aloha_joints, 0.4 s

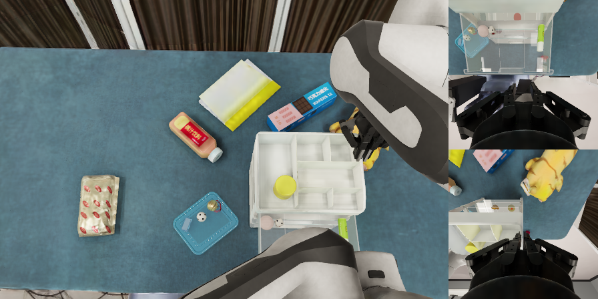R joints 13 1 -14 -123 -2 103 -50, 445 -267 241, -35 -2 -94, 7 -100 0, 5. L joints -27 -2 -45 -136 4 135 -123, 166 -217 195, 7 2 -100, 7 -100 -1, 36. Camera 184 -22 852, 37 4 -93, 9 -100 -1
[-0.468, -0.040, -0.786, -2.372, 0.066, 2.349, -2.154, 0.42, 0.222, 0.011, -0.247, -2.150, -0.027, 1.806, -0.868, 0.06]

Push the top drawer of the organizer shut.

[-0.465, 0.123, -0.728, -2.300, 0.403, 2.415, -2.340, 0.42, 0.222, 0.011, -0.247, -2.149, -0.027, 1.806, -0.868, 0.00]
